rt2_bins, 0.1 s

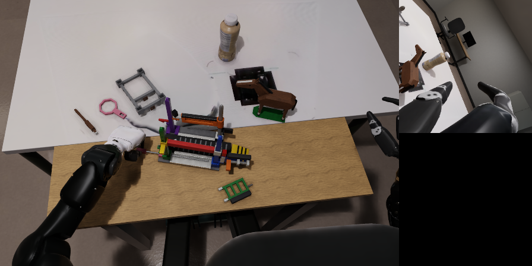R 426 -341 316, 85 52 -1, 25 -39 89, 35, tips -1 89 172, -2 142 179, -14 100 120, -32 100 120, -50 102 118. L 492 211 25, -5 -18 -98, 97 -25 0, 10, tips -1 105 161, -4 137 172, 7 102 116, 26 106 115, 44 111 111. Camera 117 64 872, 44 -3 -90, -8 -100 0

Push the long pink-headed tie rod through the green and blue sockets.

0 128 128 128 128 128 128 155 128 128 128 128 128 128 128 128 128 128 128 128 128 128 128 128 128 128 128 128 128 255 128 128 128 128 128 128 128 128 128 128 128 128 128 128 128
